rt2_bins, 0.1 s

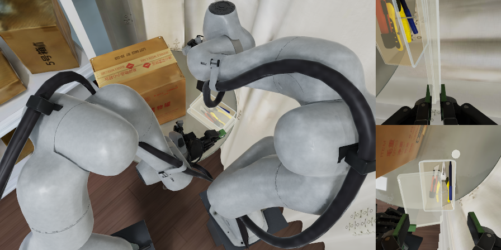R 376 -320 216, 0 0 -100, 43 -90 0, 91. L 227 -293 100, 15 -97 -20, 4 -20 98, 15. Camera -119 5 1055, 41 -19 -89, -42 -91 0

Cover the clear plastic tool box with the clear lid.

0 128 128 128 128 128 128 0 129 125 127 128 128 128 255
